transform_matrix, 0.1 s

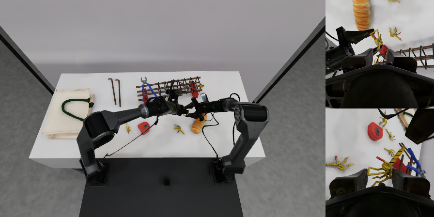R 316 -145 161, 15 80 -58, 57 41 71, 42. L 290 -94 230, 41 -42 -81, 42 87 -24, 26. Camera -161 3 1003, 51 -1 -86, -1 -100 1
right matrix: -0.812 0.566 0.146 0.316 0.432 0.414 0.801 -0.145 0.393 0.713 -0.580 0.161; gripper: 0.042
left matrix: -0.812 0.420 0.405 0.290 0.242 0.874 -0.422 -0.094 -0.531 -0.244 -0.811 0.230; gripper: 0.026

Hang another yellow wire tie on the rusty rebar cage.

right matrix: -0.815 0.560 0.149 0.316 0.428 0.407 0.807 -0.144 0.391 0.722 -0.571 0.164; gripper: 0.036
left matrix: -0.808 0.429 0.404 0.289 0.249 0.870 -0.426 -0.097 -0.534 -0.244 -0.810 0.227; gripper: 0.025
